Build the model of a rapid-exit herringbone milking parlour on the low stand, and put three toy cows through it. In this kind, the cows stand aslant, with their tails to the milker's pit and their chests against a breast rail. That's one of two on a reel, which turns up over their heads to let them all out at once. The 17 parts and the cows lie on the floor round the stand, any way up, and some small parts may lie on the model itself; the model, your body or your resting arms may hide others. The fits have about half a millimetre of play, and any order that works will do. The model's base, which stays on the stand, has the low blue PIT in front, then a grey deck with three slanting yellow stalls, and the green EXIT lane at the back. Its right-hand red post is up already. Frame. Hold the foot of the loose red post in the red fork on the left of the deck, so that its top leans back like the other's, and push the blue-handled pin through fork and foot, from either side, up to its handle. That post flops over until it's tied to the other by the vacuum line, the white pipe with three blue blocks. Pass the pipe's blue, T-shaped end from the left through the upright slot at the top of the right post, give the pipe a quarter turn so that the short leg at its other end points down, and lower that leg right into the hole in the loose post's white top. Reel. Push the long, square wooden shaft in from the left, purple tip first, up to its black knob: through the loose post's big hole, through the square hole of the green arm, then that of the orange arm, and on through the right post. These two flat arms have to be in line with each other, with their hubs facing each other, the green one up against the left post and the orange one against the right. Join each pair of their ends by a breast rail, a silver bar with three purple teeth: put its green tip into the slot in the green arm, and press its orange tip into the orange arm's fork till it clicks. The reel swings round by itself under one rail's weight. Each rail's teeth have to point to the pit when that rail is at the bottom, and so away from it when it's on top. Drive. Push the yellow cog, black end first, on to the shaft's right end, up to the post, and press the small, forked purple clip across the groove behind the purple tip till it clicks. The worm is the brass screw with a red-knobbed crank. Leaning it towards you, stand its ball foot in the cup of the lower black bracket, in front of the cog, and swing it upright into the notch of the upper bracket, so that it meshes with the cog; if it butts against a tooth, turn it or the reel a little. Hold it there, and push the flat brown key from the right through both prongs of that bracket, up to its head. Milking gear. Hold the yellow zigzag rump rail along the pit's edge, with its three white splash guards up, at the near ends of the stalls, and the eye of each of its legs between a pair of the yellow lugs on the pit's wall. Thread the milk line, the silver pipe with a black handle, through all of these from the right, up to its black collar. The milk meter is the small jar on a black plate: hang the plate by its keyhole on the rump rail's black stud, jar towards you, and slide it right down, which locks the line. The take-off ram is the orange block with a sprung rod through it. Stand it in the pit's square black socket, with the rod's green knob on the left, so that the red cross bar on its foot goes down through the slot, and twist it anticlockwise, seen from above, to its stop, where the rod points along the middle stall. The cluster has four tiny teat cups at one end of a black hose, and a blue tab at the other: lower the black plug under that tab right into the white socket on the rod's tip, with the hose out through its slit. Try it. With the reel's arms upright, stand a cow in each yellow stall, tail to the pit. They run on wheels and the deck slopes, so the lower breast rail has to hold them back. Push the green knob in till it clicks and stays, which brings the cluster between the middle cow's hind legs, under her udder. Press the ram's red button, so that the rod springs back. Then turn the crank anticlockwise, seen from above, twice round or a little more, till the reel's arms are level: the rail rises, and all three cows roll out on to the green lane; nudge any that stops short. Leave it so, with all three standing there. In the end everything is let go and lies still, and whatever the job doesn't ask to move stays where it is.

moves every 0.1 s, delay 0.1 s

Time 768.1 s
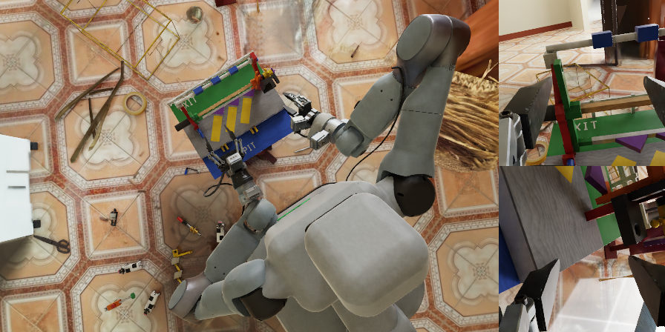C587 R529787326438554557493424564055e603673330 L468754295452505587587512547070e452760156

R534505509493508503500
R535506510494508503500
R534506510495508503500e534496488
R535508511495508503500e532497487
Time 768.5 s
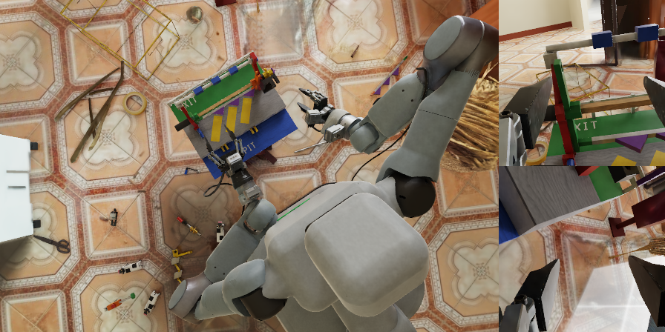C587 R543788330442556559504430571055e617670326 L468754295452505587587512547070e452760156

R534508511495509503500
R534510511495509503500
R533511510495510503500
R534512511496510503500
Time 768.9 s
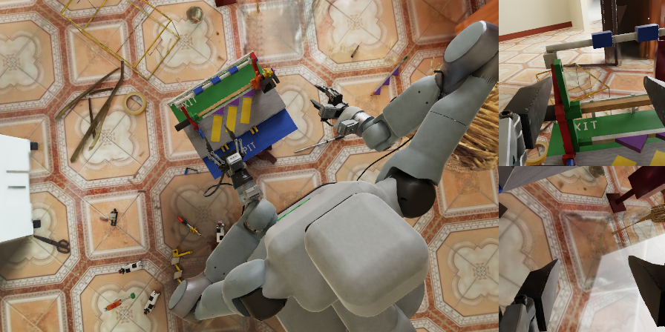C587 R556792334446558561517436575055e627670321 L468754295452505587587512547070e452760156

R532513510497510504500e524510490
R532515510497511503500e526514489
R531517509497513503500
R530517509498513503500
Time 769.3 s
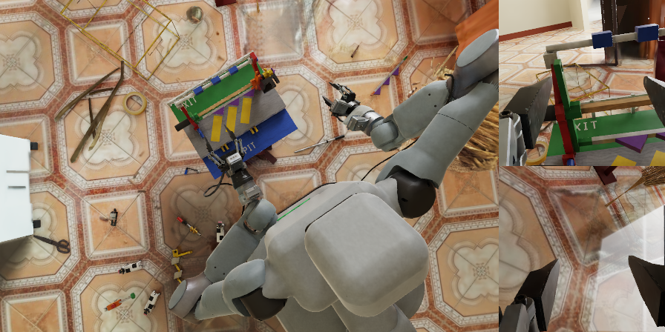C587 R569797338454558567532441574055e636674318 L468754295452505587587512547070e452760156

R529519508498513503500
R528519509498513503500
R528519510497514504500
R528519511496514504500
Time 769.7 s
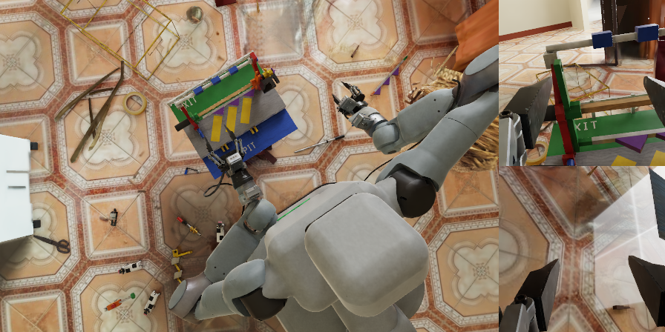C587 R581805341464559573549446568055e645682313 L468754295452505587587512547070e452760156

R528518512495514503500
R527518512494514503500
R524517514494514504500e514507487
R524517515493515504500e513505488
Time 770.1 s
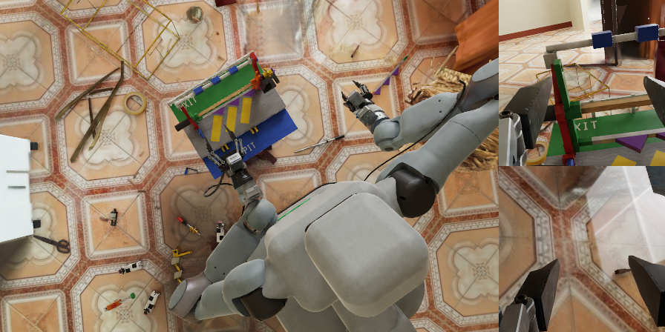C587 R593813346477564573565454560055e651686308 L468754295452505587587512547070e452760156

R524517516492515504500
R522516518491514505500
R521515517491514505500
R521515517492514504500
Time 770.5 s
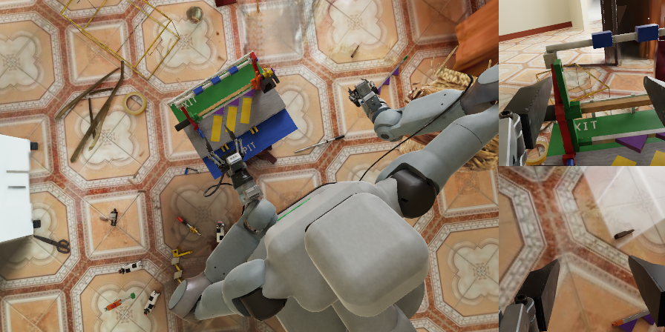C587 R603821351489573567580467549055e654687305 L468754295452505587587512547070e452760156

R521518513492515504500e515514484
R521519513493517505500
R520519512495517505500
R521519512496517505500
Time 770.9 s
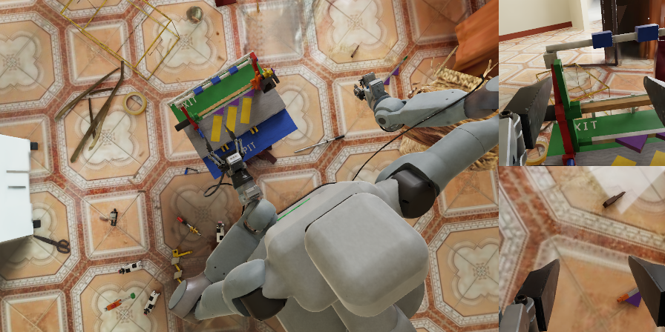C587 R612829355499581559592477533055e660693298 L468754295452505587587512547070e452760156

R522520511495518506500
R520519512496518506500
R521520511496518505500e505538475
R522523506495518505500e502536479
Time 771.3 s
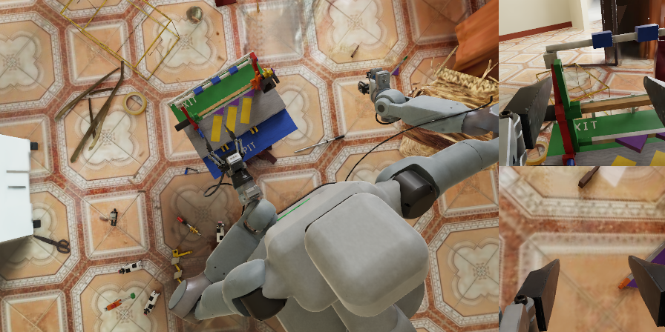C587 R620838359507585552599486510055e668710283 L468754295452505587587512547070e452760156

R522521508496518505500
R523521508496518505500
R523523506496518504500
R523523506496518504500
